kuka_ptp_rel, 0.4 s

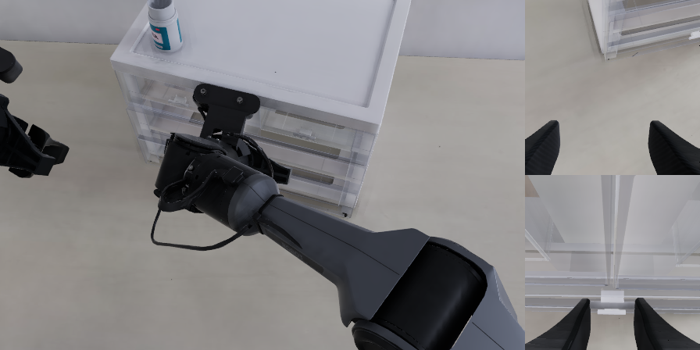R joints 46 132 -111 -41 62 84, 410 46 110, 61 -15 -78, -25 -97 0, 29. L joints 5 82 -63 -25 51 51, 351 277 215, 47 -26 -84, -49 -87 0, 59. Camera 8 -7 706, 53 3 -85, 5 -100 0

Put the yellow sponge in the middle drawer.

R: PTP_REL {A1 0.04, A2 -0.03, A3 0.06, A4 -0.01, A5 0.02, A6 -0.03}
R: GRIP(56.3)
L: PTP_REL {A1 0.23, A2 0.00, A3 0.12, A4 -0.53, A5 -0.01, A6 0.48}
L: GRIP(60.1)
